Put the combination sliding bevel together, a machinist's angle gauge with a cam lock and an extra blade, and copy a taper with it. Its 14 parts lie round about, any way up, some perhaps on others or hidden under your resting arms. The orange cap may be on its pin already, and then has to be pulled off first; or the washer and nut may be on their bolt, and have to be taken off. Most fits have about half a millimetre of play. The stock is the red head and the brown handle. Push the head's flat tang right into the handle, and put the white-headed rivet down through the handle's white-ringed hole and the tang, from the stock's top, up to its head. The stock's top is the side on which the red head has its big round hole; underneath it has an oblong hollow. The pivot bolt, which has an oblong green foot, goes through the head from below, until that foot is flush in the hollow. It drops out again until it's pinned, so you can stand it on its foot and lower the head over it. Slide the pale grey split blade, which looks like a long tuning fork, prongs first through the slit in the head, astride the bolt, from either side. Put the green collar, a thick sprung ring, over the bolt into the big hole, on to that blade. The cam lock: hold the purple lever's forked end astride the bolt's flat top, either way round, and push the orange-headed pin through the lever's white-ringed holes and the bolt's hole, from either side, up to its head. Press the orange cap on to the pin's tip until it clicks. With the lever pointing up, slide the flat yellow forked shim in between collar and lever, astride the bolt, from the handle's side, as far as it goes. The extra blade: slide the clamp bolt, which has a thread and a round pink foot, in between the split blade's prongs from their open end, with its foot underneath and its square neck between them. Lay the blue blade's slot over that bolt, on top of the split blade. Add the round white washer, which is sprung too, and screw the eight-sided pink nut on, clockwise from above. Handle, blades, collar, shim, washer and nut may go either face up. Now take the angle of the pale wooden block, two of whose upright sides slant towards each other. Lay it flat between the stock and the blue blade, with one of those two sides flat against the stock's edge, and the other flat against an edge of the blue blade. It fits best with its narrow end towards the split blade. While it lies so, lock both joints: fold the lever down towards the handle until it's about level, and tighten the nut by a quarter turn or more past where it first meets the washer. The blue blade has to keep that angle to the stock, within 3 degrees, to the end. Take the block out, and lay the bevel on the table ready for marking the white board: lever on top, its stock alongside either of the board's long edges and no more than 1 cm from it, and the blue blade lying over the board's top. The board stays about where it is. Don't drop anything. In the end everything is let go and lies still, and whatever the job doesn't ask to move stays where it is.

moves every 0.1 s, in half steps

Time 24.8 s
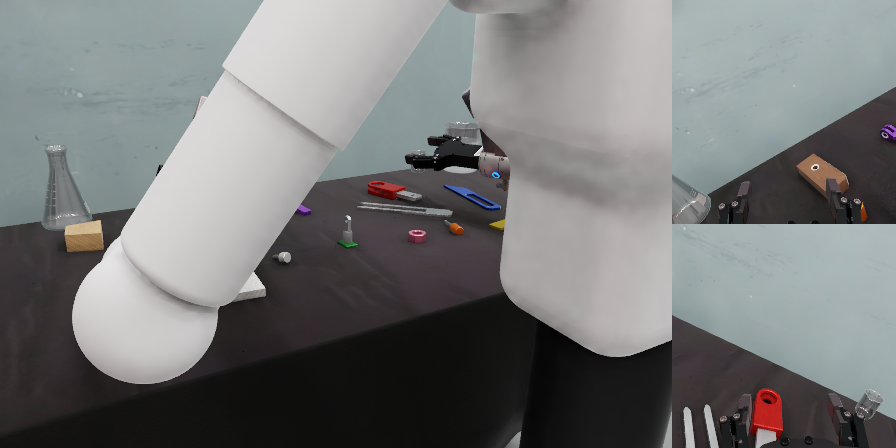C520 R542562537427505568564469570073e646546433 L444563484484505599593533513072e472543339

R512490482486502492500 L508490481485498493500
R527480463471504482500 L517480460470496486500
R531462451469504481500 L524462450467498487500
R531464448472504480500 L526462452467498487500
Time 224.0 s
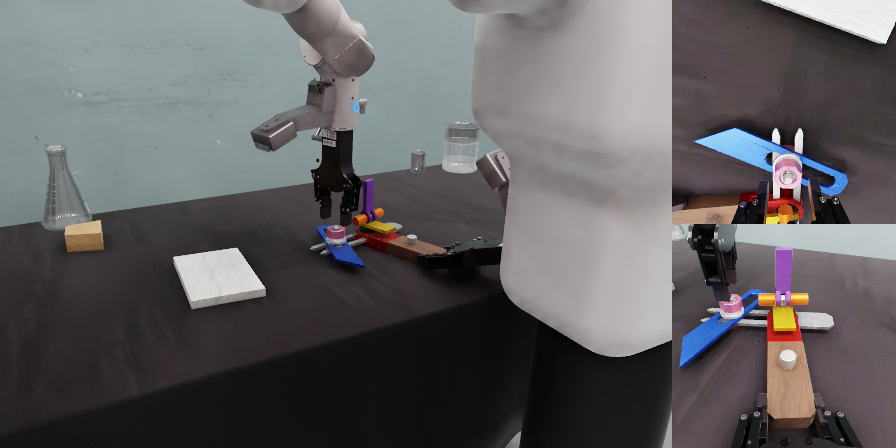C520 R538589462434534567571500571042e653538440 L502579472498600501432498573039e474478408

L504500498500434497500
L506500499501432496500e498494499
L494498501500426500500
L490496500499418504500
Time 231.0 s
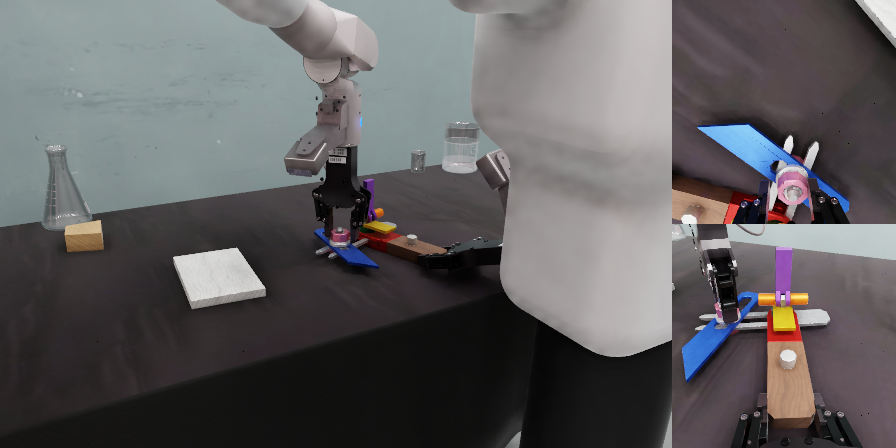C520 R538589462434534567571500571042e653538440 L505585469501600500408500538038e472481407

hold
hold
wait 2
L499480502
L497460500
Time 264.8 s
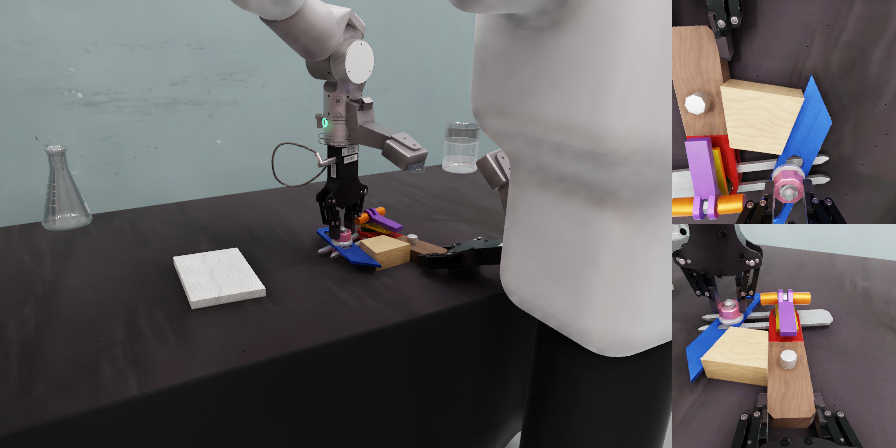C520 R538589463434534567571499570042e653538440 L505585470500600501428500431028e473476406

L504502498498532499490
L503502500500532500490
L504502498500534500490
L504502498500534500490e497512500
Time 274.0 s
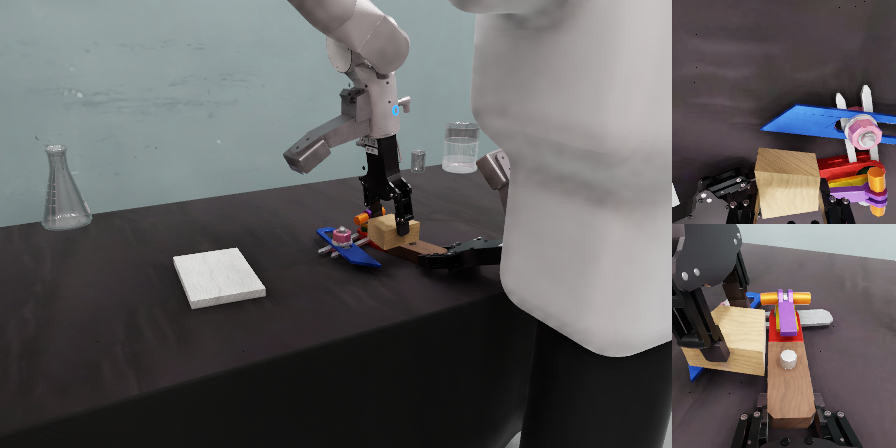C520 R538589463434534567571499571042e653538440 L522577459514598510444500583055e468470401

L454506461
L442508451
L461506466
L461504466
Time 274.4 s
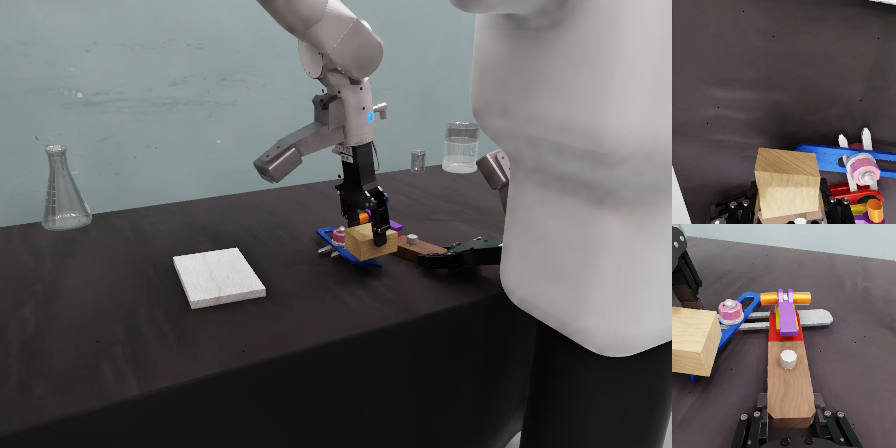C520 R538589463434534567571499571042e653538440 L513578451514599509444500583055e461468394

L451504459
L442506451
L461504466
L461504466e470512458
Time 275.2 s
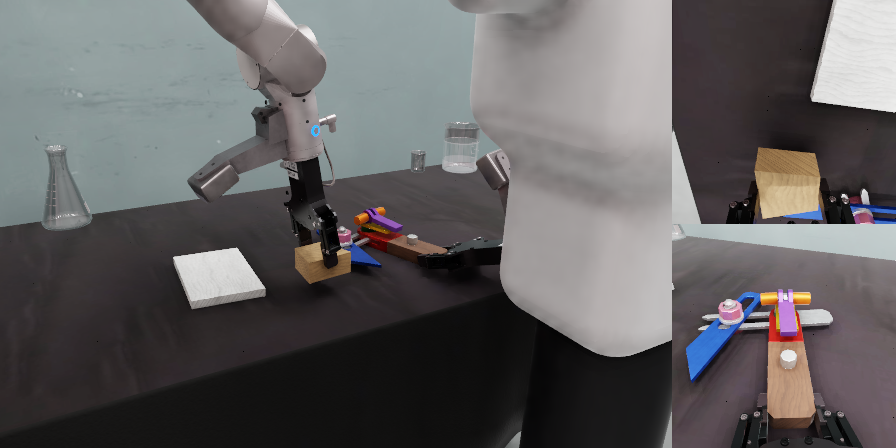C520 R538589463434534567571499571042e653538440 L496580436514599509444500583055e450468377

L487514490e488526486
L494522495e488536493
L499526492
L499522494
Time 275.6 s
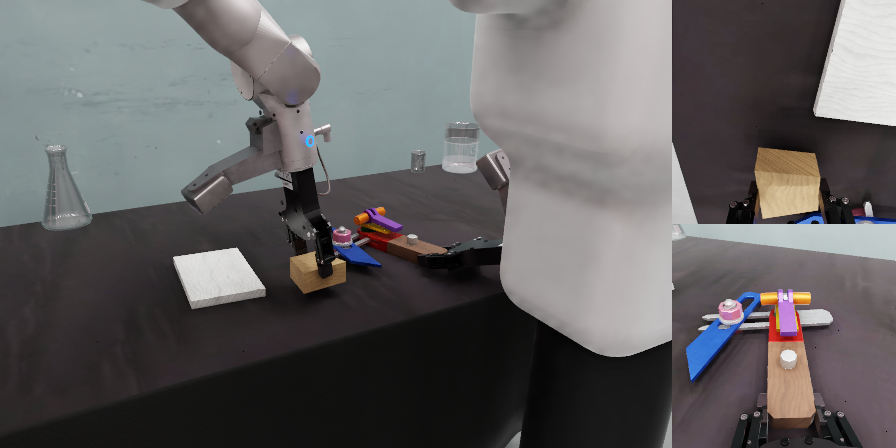C520 R538589463434534567571499571042e653538440 L495583435514599510444500583055e448472375

L497518498
L497518498
L497518498e496526499
L498518499e496528499
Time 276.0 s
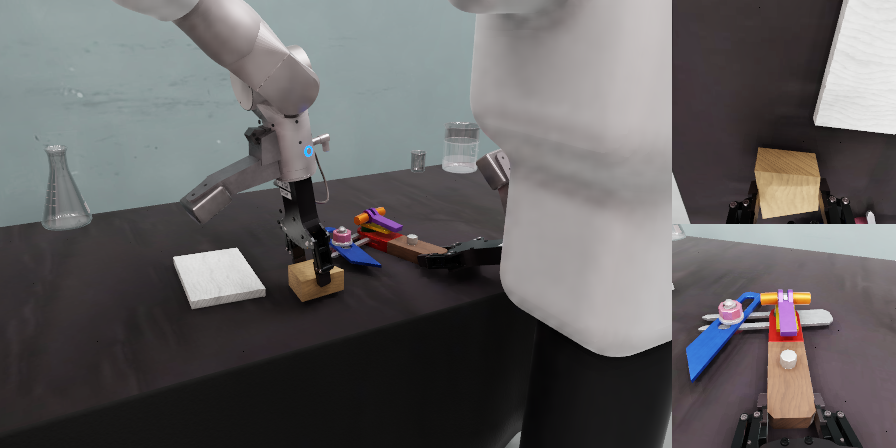C520 R538589463434534567571499571042e653538440 L494586435514599510445500583055e448475375

L501514498
L501508498
L500504500
hold
hold
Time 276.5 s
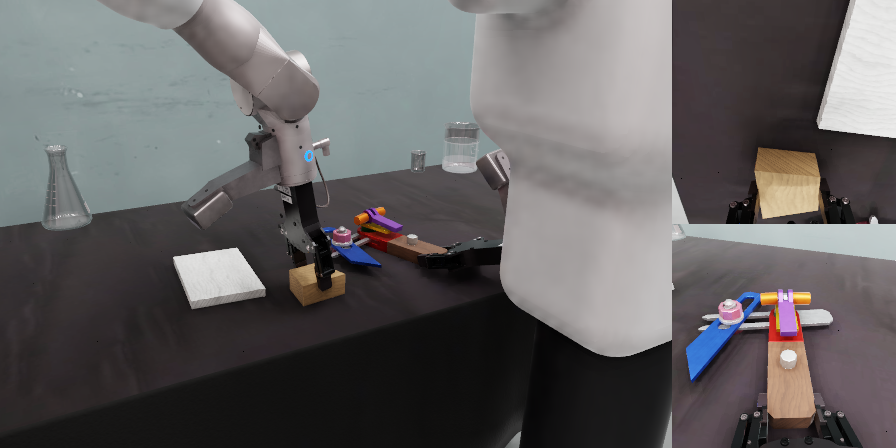C520 R538589463434534567571499571042e653538440 L494587434514599509444500583055e447477375

R500500500500500500514 L500502500499500502514
R500500500500500500514 L500502500499500502514
R500500500500500500512 L500502500500500500512
hold
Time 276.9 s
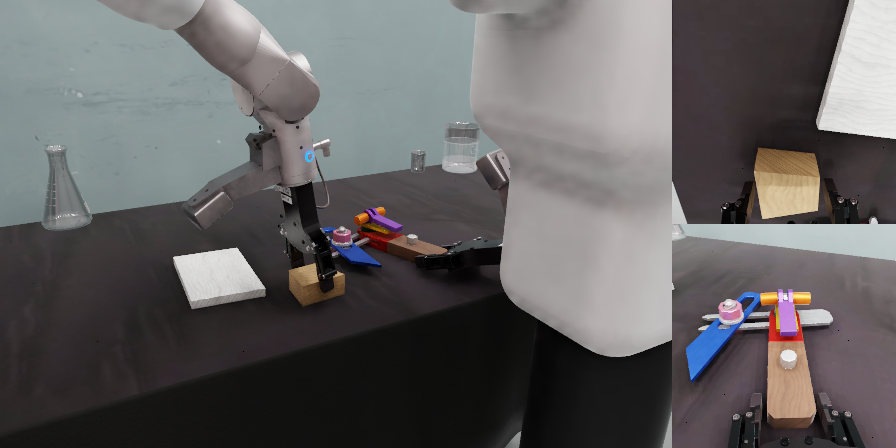C520 R538589463434534567571499571054e653538440 L494588435514599509444500583067e448476375

hold
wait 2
R507484491 L498480499
R517466482 L497460498
R520460478 L494448501
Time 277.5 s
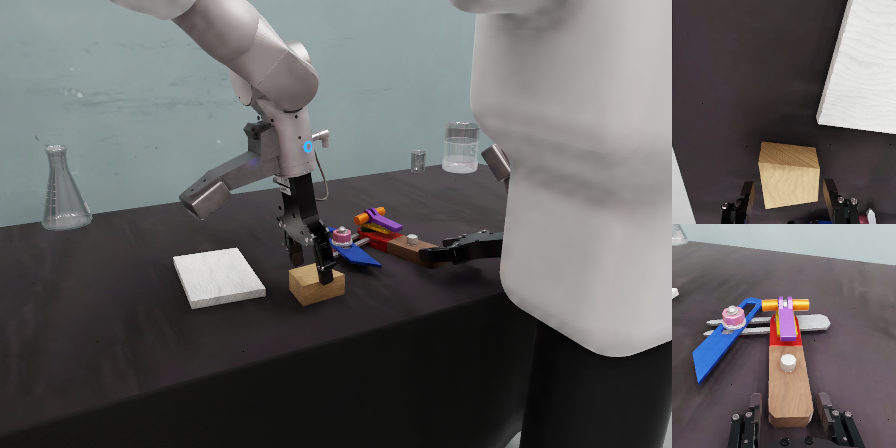C520 R539585461434534567571500570055e654537440 L494584434514599509444501583067e447475374

R522462479 L496446502
R514478486e520492488 L498468503
R505494494e513500487 L499488504
R503502500
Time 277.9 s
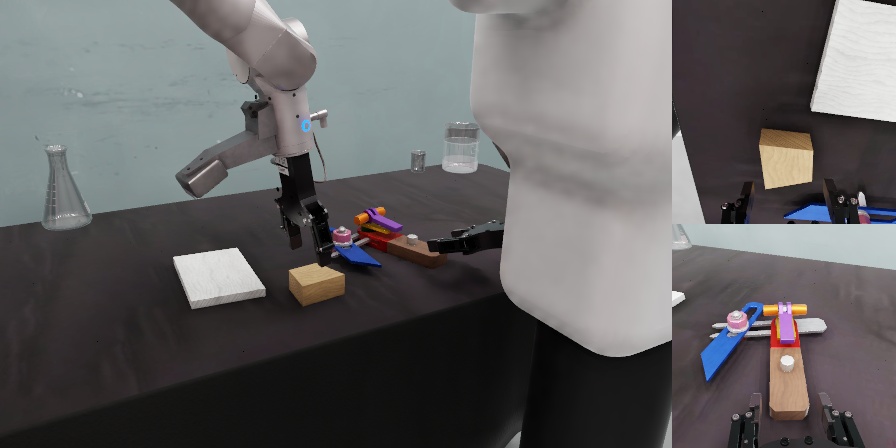C520 R542580458434534567571500571055e657535438 L493578434514599509444500583067e447472372

hold
hold
hold
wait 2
R510476529498482496500 L512492514500476500487
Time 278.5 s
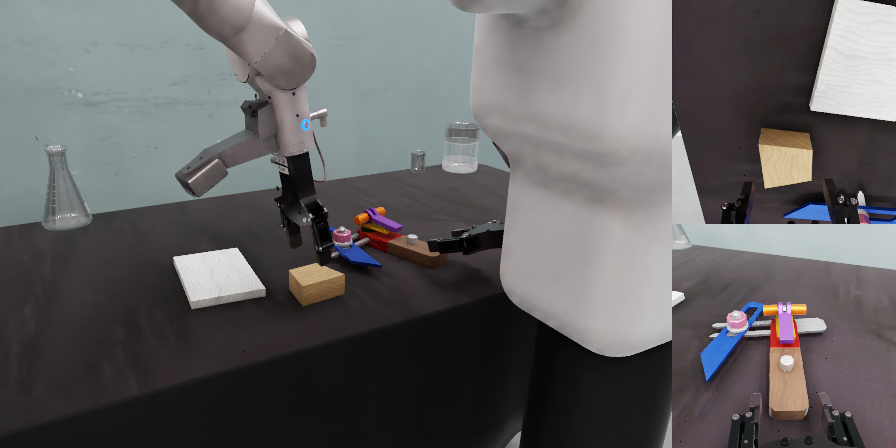C520 R542580458432536564568501573055e659532439 L494577435513599510441500581066e447473372

R520452555495464491500 L522484530500452500487
R535446594499462489500 L533484542501448498491
R537460601500460490500 L538486546501448498500
R537484601502462488500 L541490548500446500500e521504550
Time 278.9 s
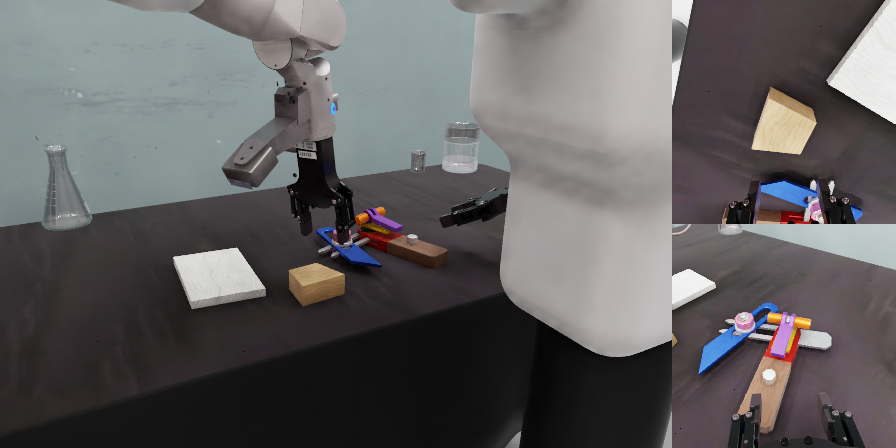C520 R545574468419543540545502589055e671510443 L498574441509599514417500556055e447480374

R537502598502462488500 L544492553500446500500e533472565
R523504564501480493500 L537492560502440504500e542464572
R514496540 L536492564501440506500
R499496504 L538496561499446504500
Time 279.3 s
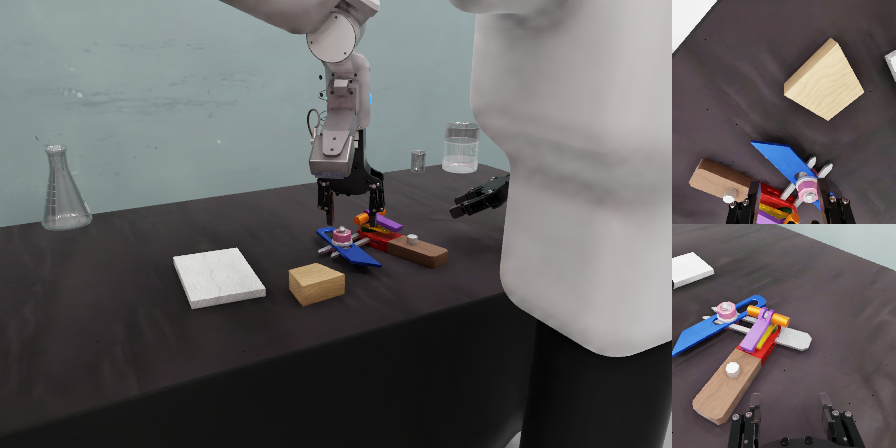C520 R550575480416547526530500595055e674503443 L509573453503599516401501512055e456475389

L540498560500446503500
L539500557500446503500
L542502556502448501500
L543508552502448501500
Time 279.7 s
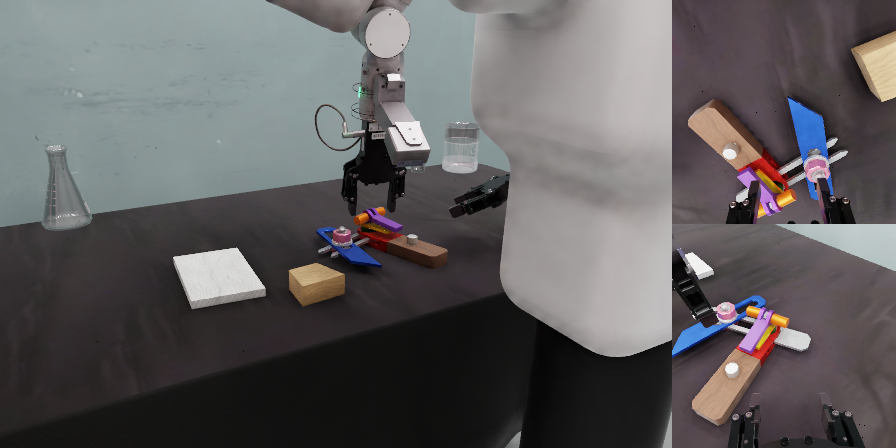C520 R550574480416547527530500595055e674503443 L517572465495599516404500471055e466475401

L541510548500446500500
L539512544500446500500
L535512543500446500500e563508543
L528530530500460500500e555510534
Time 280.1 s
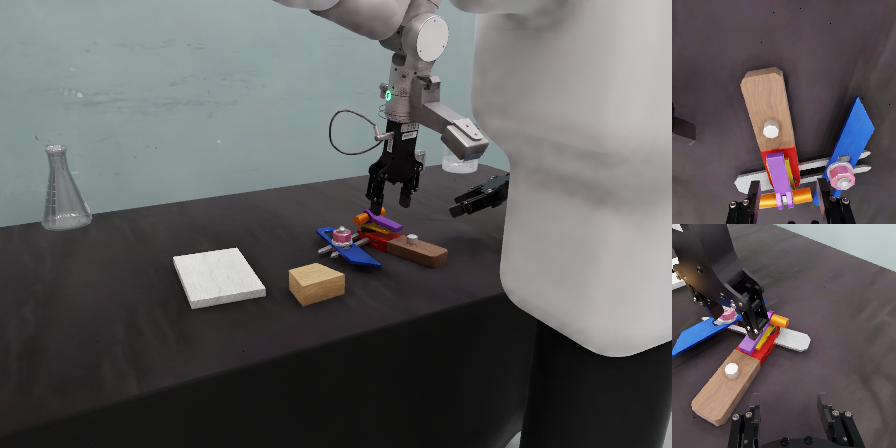C520 R550574481416547527530500595055e674502443 L524575474490599513422500437055e477479409

L510544523500472503500
L504534508499486502500
L503516500
L501504498
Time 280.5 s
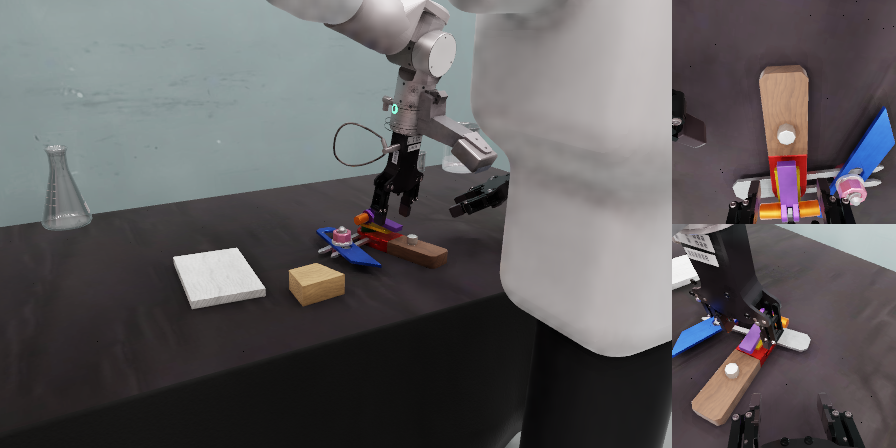C520 R550574480416547527530500595055e674502443 L525580476488598512428500430055e481481412

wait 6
L500512500
L500522500
L500526500
L500518500
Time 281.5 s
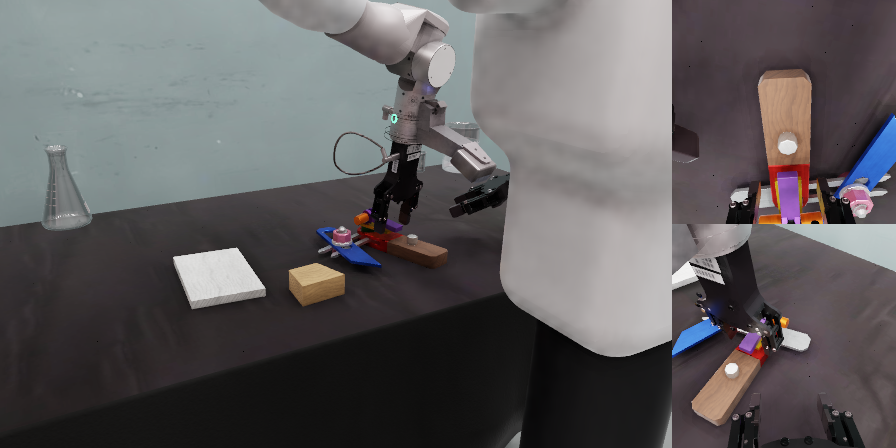C520 R550574480416547527530500595055e674502443 L525583476488598512428500430055e482483412

L498514499
L500514500
L500516500
L500514500
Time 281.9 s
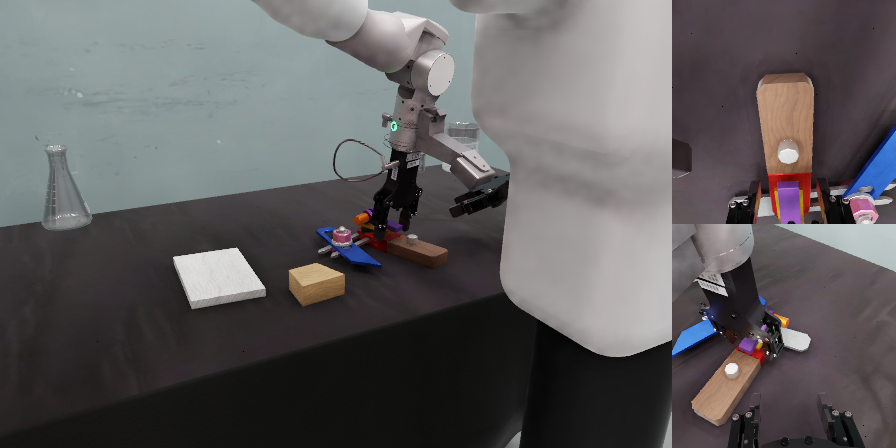C520 R550574480416547527530500595055e674502443 L525586476488598512428500430055e482485413

L497514500e506498502
L497510500
L497502500
L499496502
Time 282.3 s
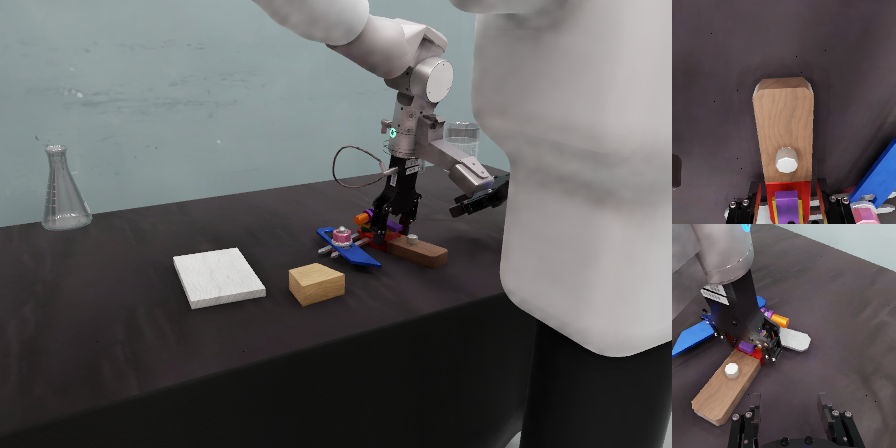C520 R550574480416547527530500595055e674502443 L525588476488598512428500430055e483485413

hold
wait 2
L500498500500500500460
L500500500500500500460
L500500500500500500460
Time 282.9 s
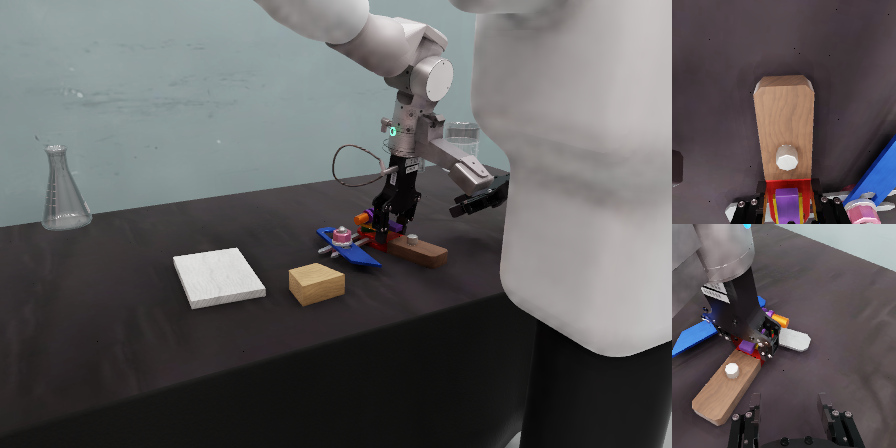C520 R550574480416547527530500595055e674502443 L525588476487598512428500430042e483485413

L500500500500500500460
L500500500500500500460
L500500500500500500460
L500470500
L500440500
